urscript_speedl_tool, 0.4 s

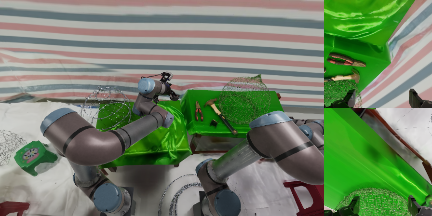R 711 961 527, -30 82 49, -76 11 -64, 80. L 85 827 695, 53 69 49, -52 -19 83, 87. Camera 1076, 1 83 56, 100 -1 0

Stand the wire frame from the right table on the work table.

speedl(in_tool([-0.042, -0.193, 0.081, -0.24, -0.30, -0.76]), a=5) # right
rq_move(2) # right
speedl(in_tool([-0.109, -0.062, 0.240, 0.35, -0.09, 0.50]), a=5) # left
rq_move(0) # left
